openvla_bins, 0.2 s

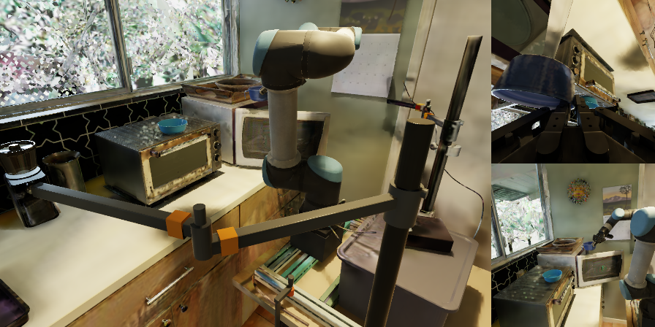R 77 -312 1241, -76 61 23, 15 51 -85, 7. Camera 642, 0 -91 -42

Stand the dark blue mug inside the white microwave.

196 127 157 128 131 133 0
